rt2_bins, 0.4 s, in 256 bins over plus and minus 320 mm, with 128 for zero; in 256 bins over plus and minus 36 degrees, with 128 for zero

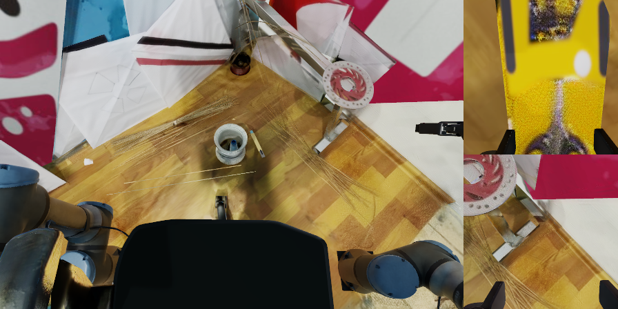R 382 -544 425, 49 -2 -87, -1 -100 1, 88. L 128 796 40, 0 0 -100, -100 -8 0, 76. Camera 73 3 986, 37 1 -93, 1 -100 0

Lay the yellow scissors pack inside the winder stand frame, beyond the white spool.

0 128 128 128 128 128 128 0 142 122 133 128 128 128 49
